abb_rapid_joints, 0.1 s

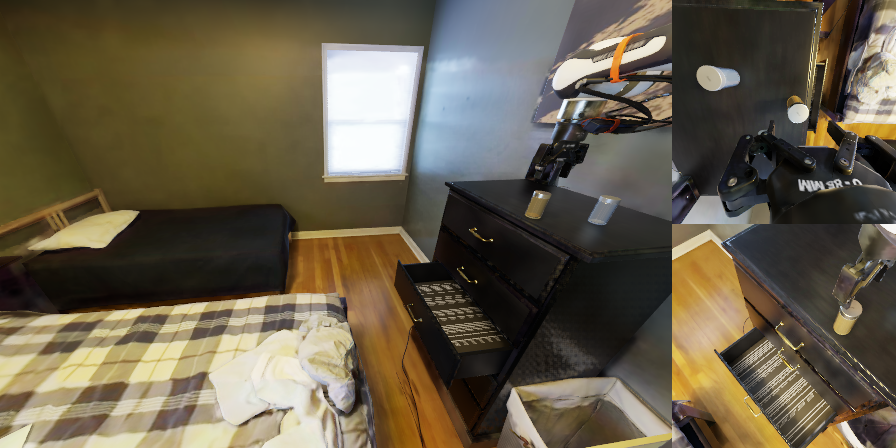R joints -7 6 -12 -91 2 99 -21, 574 -182 137, 0 0 -100, -2 100 0, 88. Camera -54 572 333, 88 -10 -46, -11 -99 0
MoveAbsJ [-6.6,5.9,-11.8,-91.2,1.6,98.8,-20.7], vmax, fine, tool0;
g_MoveTo 88.1;

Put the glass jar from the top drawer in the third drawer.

MoveAbsJ [-6.4,5.4,-11.7,-94.9,1.3,102.1,-20.4], vmax, fine, tool0;
g_MoveTo 87.8;
